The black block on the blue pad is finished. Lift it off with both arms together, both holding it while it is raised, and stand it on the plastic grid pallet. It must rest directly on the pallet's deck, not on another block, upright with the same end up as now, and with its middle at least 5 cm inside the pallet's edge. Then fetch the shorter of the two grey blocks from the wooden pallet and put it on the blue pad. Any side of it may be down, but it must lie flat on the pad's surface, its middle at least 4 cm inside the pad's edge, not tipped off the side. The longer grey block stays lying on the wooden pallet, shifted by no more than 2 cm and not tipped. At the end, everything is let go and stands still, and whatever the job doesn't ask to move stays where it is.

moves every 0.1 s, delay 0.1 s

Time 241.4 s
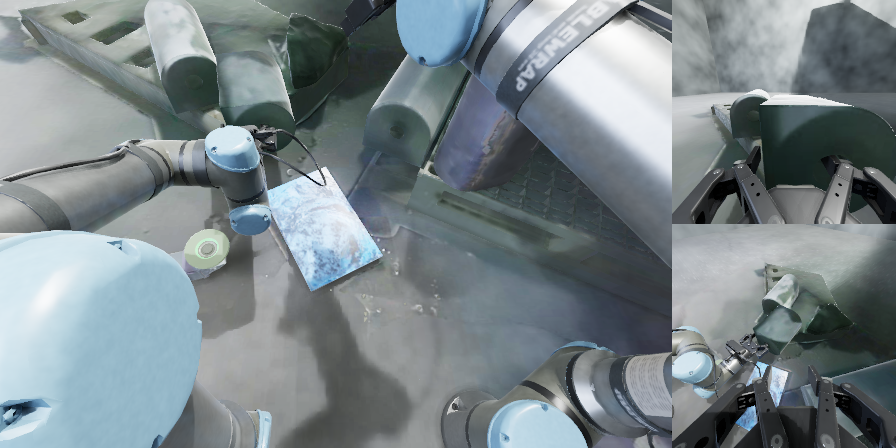C561 R509565377450575544566500575058 L444634397478512597597501522088

L501496502
L500496502
L500496502
L500496502
L500496502
L500496502
L500496502
L500497502
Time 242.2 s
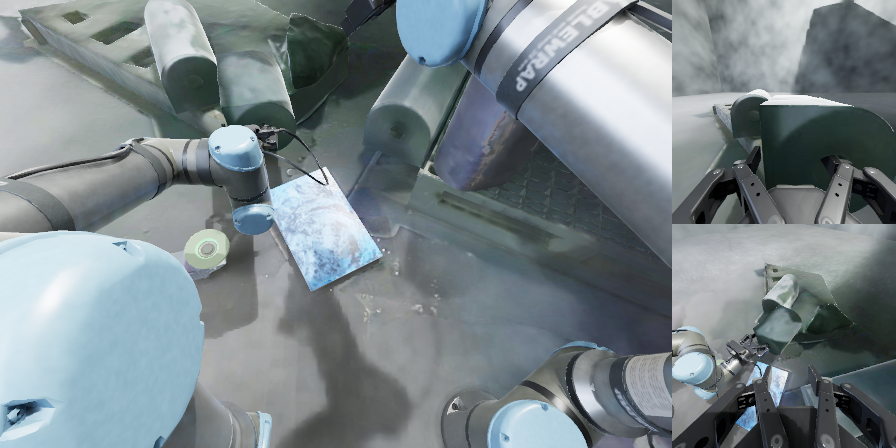C561 R509565377450575544566500575058 L445634397477512597597500523088

L500497501
L500497501
L499498501
L498498501501501500500
L497498501
L495498500501503500500
L494498499
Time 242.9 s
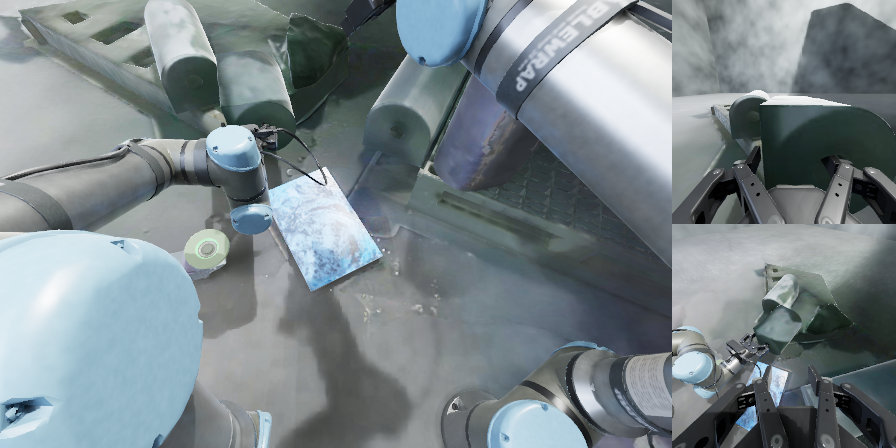C561 R509565377450575544566500575058 L444633398479511597598500521088

L493498498501503500500
L495497499501502500500
L494498498501503500500
L495497499500503500500
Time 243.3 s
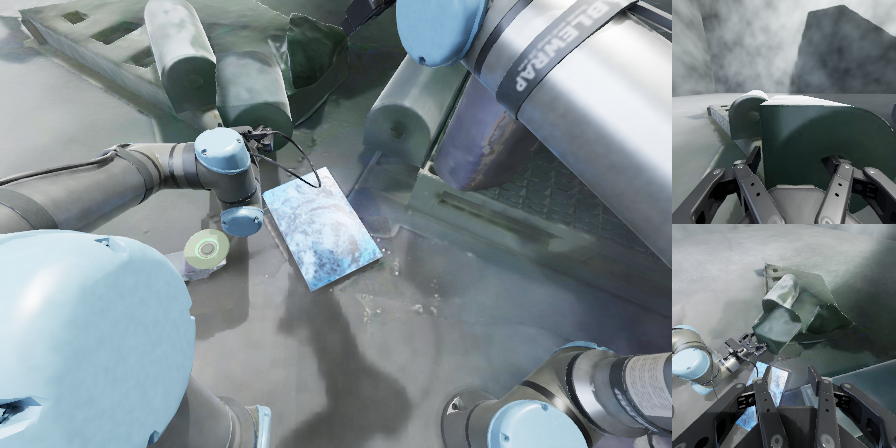C561 R509565377450575544566500575058 L442633397482511598598500518087

L495498498
L495497499500503500500
L495497499
L495497499501503500500
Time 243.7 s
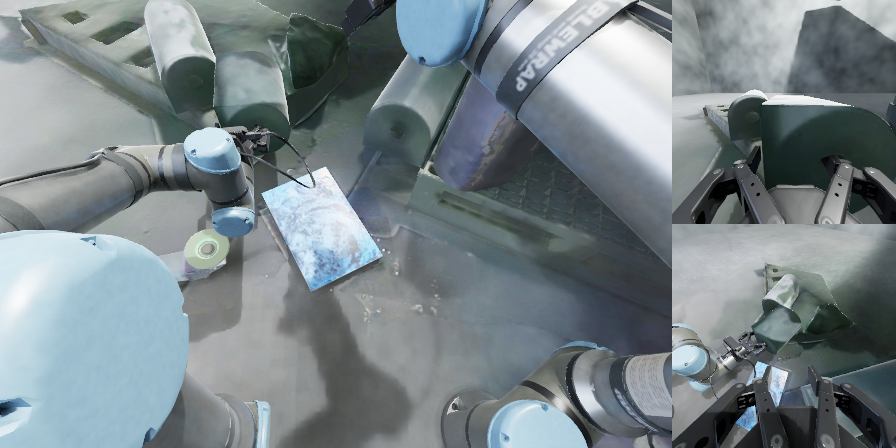C561 R509565377450575544566500575058 L441634397486512598599500514087

L495497499501503500500
L495498498501503500500
L495497499501503500500
L496498499
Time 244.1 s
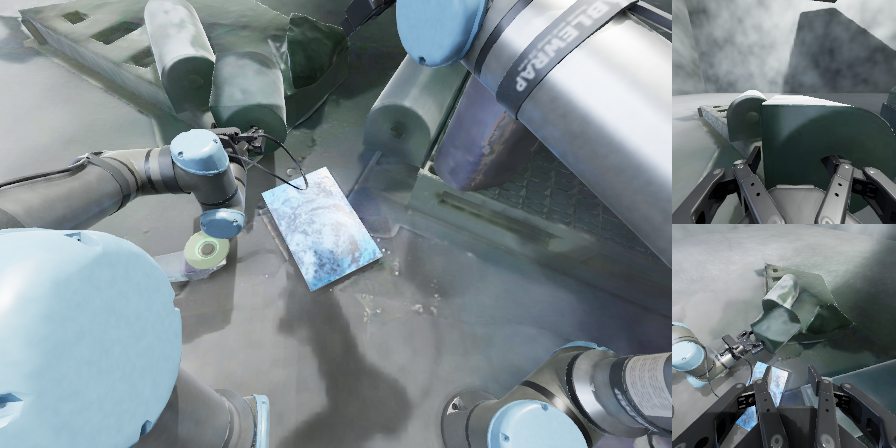C561 R509565377450575544566500575058 L439634396489512599599500511087

L495497499501503500500
L495498499500503500500
L494497499501503500500
L496498499500503501500
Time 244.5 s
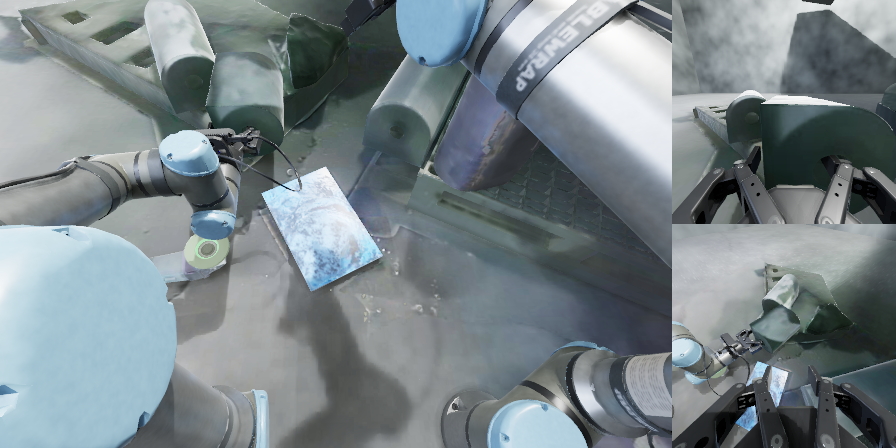C561 R509565377450575544566500575058 L437633396493512599600499507087

L495498498
L495498499500503500500
L495498499501503500500
L495498499501503500500
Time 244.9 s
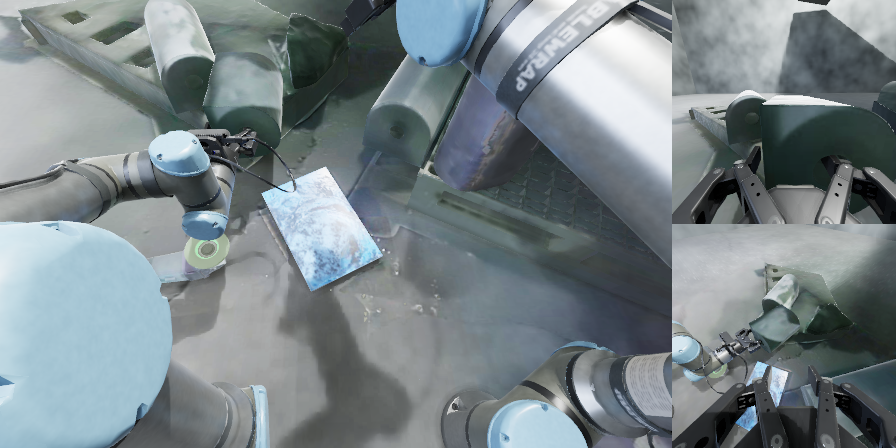C561 R509565377450575544566500575058 L436633396496512599600499504087

L496498499501503500500
L495498499
L495498499500503500500
L495498499500503500500
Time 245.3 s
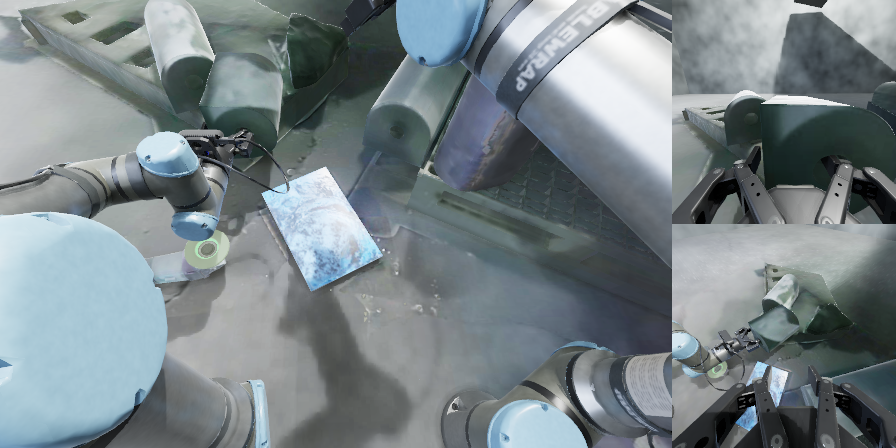C561 R509565377450575544566500575058 L434634396499511599600499501087

L495498499500503501500
L496498499501503500500
L496498499
L495498499501503500500
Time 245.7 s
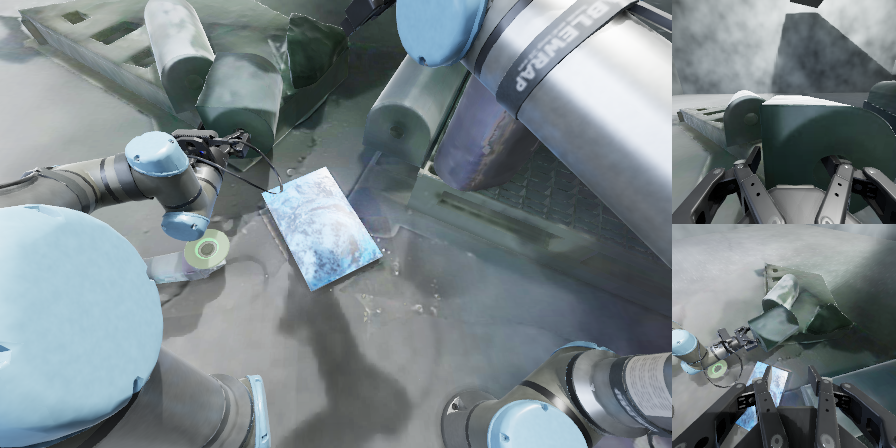C561 R509565377450575544566500575058 L433634396503511599600499497087

L495498499501503500500
L495498499500503500500
L496498499500503500500
L498498499
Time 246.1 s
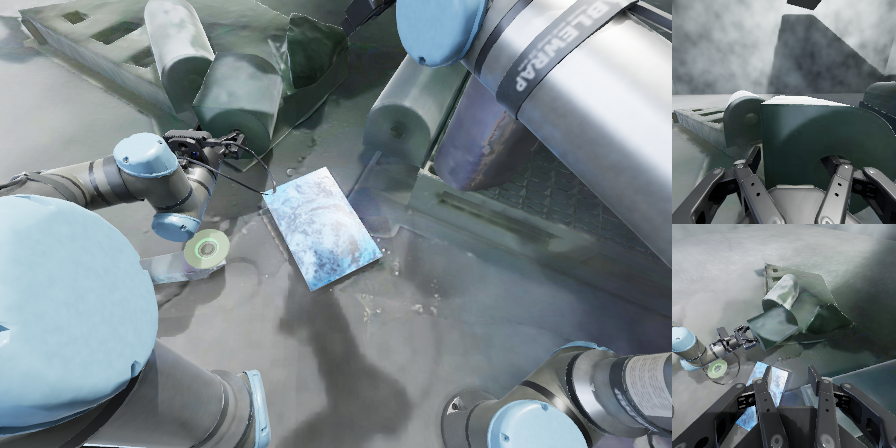C561 R509565377450575544566500575058 L431634395506512599600499494087

L497497500
L498498500501501500500
L497498500501502500500
L498498500
